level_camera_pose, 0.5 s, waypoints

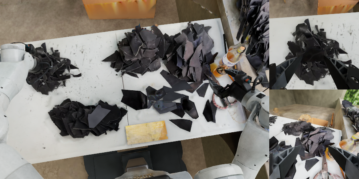R 357 812 259, -41 58 70, 86 0 50, 80. L -441 916 342, -1 97 26, 100 0 7, 65. Camera 987, 0 97 24, 100 0 0
R589703315459558570586500550080 L390729335499597526600500507065

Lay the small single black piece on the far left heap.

L387735338497596527600500508079
